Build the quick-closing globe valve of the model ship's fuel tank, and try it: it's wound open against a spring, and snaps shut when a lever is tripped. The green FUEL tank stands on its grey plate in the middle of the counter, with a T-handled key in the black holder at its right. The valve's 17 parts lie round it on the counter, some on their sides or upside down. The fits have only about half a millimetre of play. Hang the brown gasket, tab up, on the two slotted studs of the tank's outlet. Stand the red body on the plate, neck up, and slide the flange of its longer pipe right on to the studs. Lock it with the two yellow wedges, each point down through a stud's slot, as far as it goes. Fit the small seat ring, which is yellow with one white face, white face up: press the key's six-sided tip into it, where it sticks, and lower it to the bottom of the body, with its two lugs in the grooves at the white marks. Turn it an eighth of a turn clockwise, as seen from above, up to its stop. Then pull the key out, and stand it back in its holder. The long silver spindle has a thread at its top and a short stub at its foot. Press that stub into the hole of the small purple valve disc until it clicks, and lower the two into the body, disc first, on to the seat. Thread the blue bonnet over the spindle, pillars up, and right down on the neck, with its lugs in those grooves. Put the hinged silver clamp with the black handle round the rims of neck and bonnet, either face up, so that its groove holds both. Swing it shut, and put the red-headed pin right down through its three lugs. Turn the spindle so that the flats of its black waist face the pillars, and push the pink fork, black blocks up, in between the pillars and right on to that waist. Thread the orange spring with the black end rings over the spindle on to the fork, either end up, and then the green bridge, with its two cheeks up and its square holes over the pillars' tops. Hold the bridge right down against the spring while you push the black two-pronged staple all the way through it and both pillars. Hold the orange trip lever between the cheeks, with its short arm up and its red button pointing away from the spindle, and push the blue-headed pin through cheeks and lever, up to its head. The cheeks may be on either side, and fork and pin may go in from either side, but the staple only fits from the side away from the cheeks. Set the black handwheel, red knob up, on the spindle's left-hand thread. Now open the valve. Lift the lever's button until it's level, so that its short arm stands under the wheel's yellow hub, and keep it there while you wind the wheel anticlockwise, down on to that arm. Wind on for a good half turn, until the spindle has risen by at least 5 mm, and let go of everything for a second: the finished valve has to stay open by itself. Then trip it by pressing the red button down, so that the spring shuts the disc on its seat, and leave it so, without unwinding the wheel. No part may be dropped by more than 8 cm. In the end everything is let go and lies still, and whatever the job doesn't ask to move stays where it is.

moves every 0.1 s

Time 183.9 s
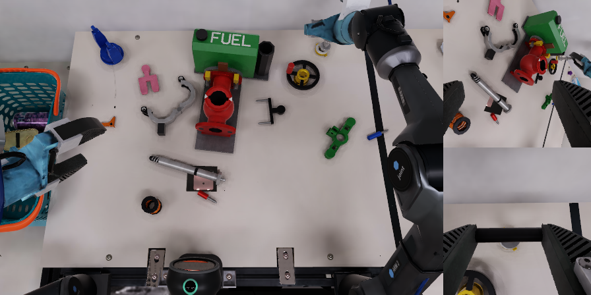C573 R559658367505580560600495498064 L438630289548564560559426531093

R498494503
R499496502
R499498500
hold
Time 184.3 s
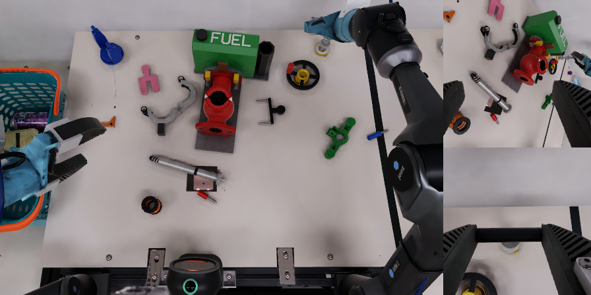C573 R559657368504579561600496498064 L438630289548564560559426531093

hold
hold
R499500499
R498500499500500501490
R498500499
R498500499
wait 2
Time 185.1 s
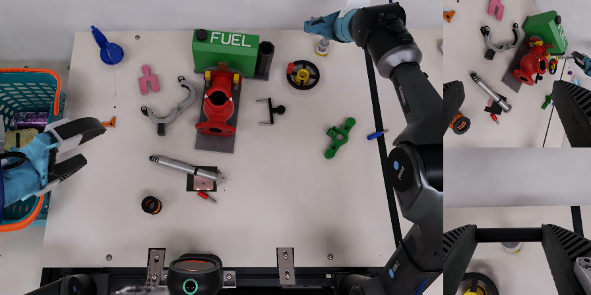C573 R558657368504579561600497498064 L438630289548564560559426531093

hold
R500500499
R501501498
R501501498
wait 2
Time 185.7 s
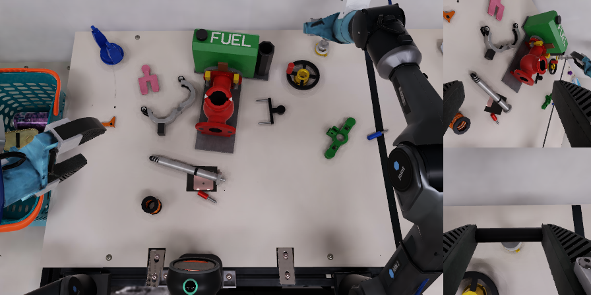C573 R558658368504579561600497499064 L438630289548564560559426531093

hold
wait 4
R500503500
R499505500500501500490
R499507500
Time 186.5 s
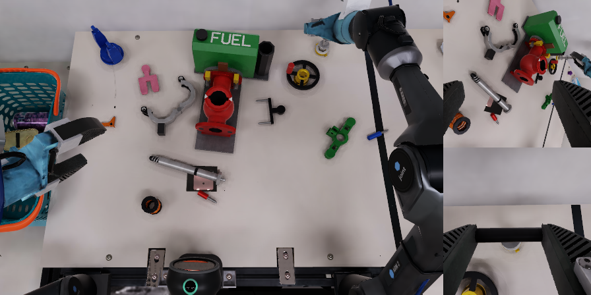C573 R559658367503579561600497498064 L438630289548564560559426531093

R499509501
R499510501
R499512501
R499511500
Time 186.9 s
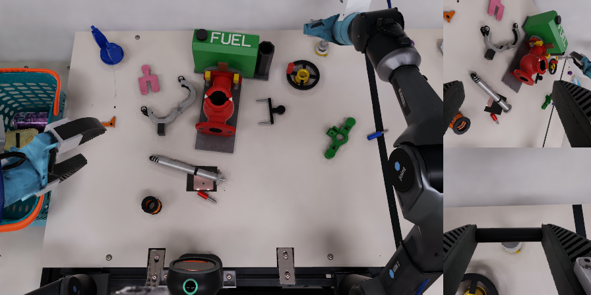C573 R558659368503578562600498498064 L438630289548564560559426531093

R499510500
R499509500
R499509500
R499509500
R499509500
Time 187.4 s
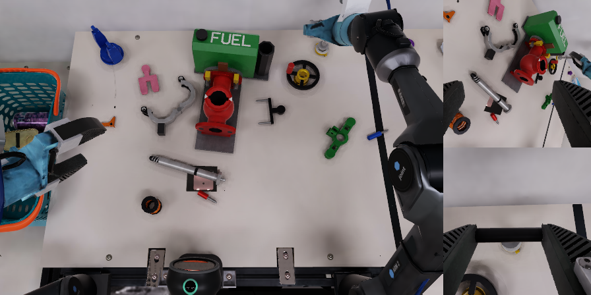C573 R559660368504579562600497497064 L438630289548564560559426531093

R499508499
R498505500
R499504499
R499504499
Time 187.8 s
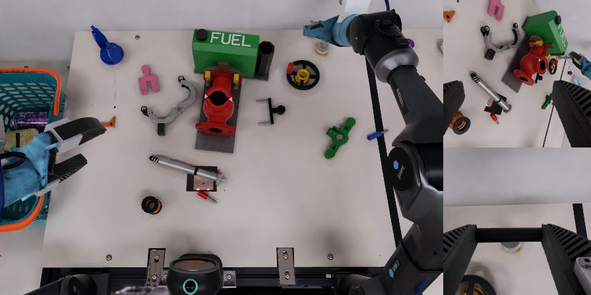C573 R559660368504579562600497497064 L438630289548564560559426531093

R500503499
R500503499
R500503499
R500503499
R500503499
R500502499
R500502499
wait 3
R500491499
R500482499
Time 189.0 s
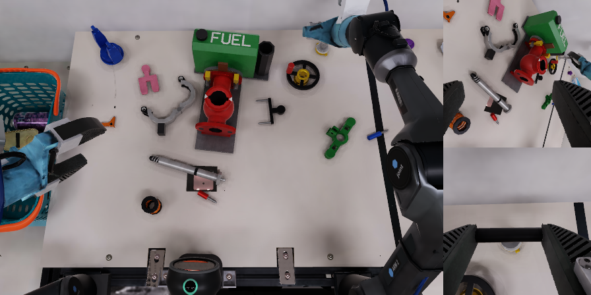C573 R559661368504579561600497497064 L438630289548564560559426531093

R493471497501498500490
R486461496502496500490
R473446495506492501490
R462433494509488501490
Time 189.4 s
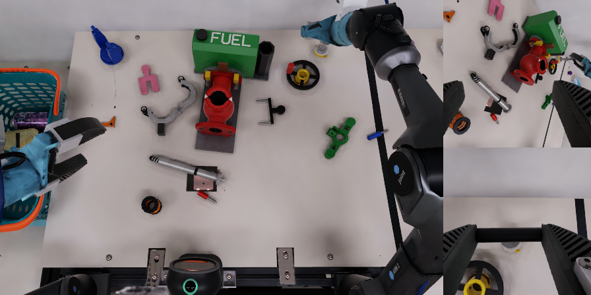C573 R555655364502581559600496502064 L438630289548564560559426531093

R456428489511486501490
R453427485512485501490
R453431480511485501490
R454437476510484501490
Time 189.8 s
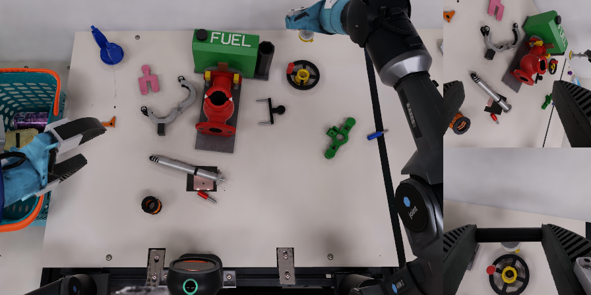C573 R540636360492575566598495518064 L438630289548564560559426531093

R453444470508483501490
R452448467507482501490
R455459468505483501490
R458467470504484501490
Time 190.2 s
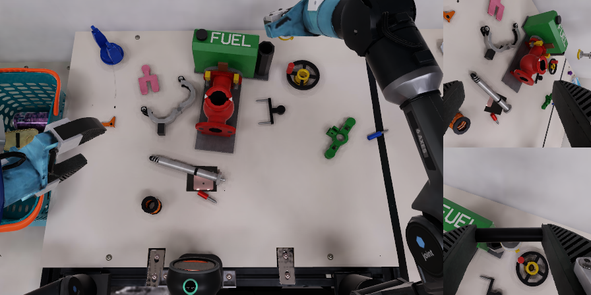C573 R527624351480572566594494534064 L438630289548564560559426531093

R462474471503485501490
R474480480503490501490
R474486480502489500490
R470490478501487500490
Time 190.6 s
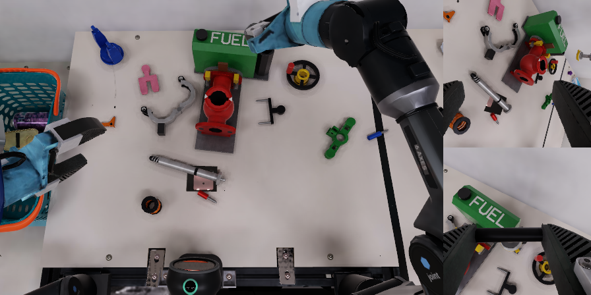C573 R516622343471573562587494548064 L438630289548564560559426531093

R465493474500485500490
R462496471499484500490
R462498471499484500490
R465500472499484500490
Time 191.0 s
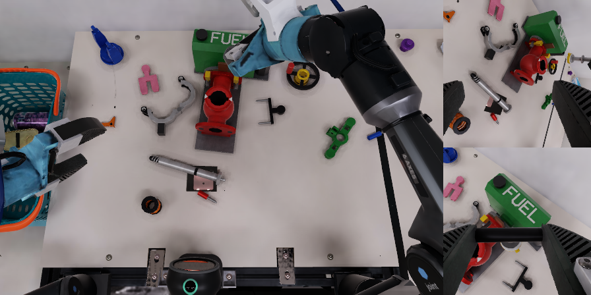C573 R504625334463576553578495563064 L438630289548564560559426531093

R466502471498485500490
R469502473499486500490
R473501476499487500490
R480498482500490501490
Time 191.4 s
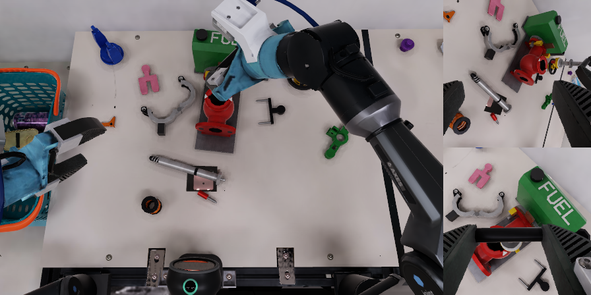C573 R495629326457579544567496574064 L438630289548564560559426531093

R486499487500493501490
R489502491501495502490
R491503493501496502490
R491501495501497502490
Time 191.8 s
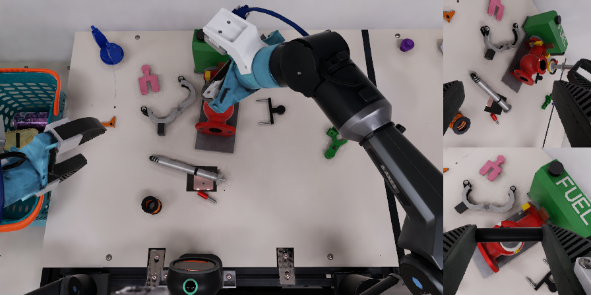C573 R493633322455581539563497578064 L438630289548564560559426531093

R492496497502498503490
R494496500503499503490
R495498501503500503490
R495498502503500503490
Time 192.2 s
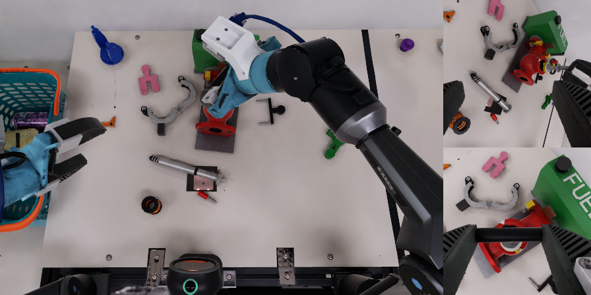C573 R492636321455581538562498579064 L438630289548564560559426531093

R495497502503500503490
R496494503503500503490
R496492503503500503490
R496490503503500503490
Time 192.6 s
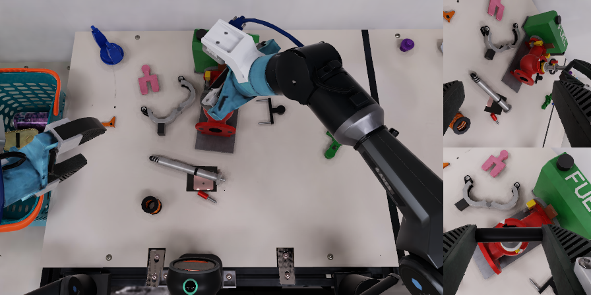C573 R492637321455581538562497579064 L438630289548564560559426531093

R496490503503500503490
R496490502503500502490
R496490502503500502490
R497491502502500502490
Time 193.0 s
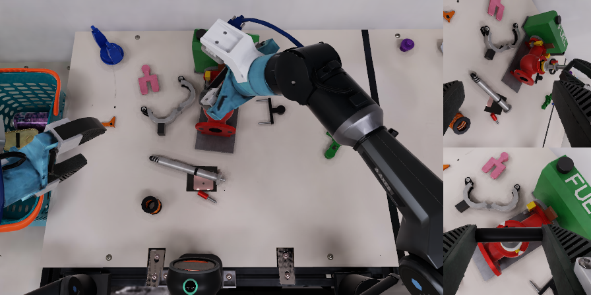C573 R492637321454580539562497579064 L438630289548564560559426531093

R498492502
R499493501
R499493501
R500494502
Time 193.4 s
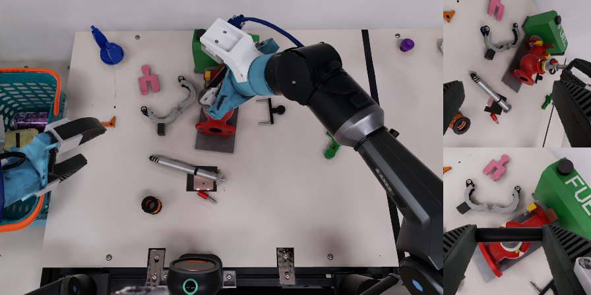C573 R491636321453579539562497579064 L438630289548564560559426531093

R500495501
R500497501
hold
hold
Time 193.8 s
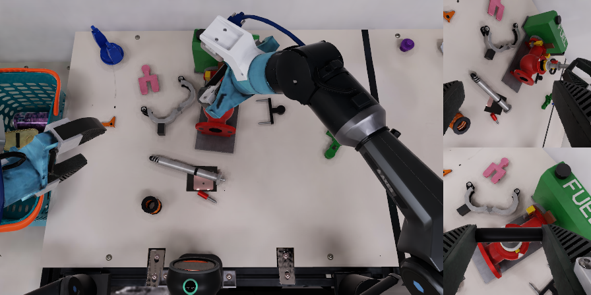C573 R491635322453579540562497579064 L438630289548564560559426531093

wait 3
R500505499
R499509499501499499490
R500514500
R500517499
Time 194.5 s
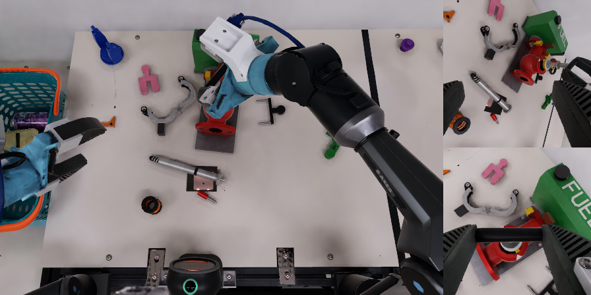C573 R491636322453578541561495579064 L438630289548564560559426531093

R500519498
R500520498
R500521498
R501524497
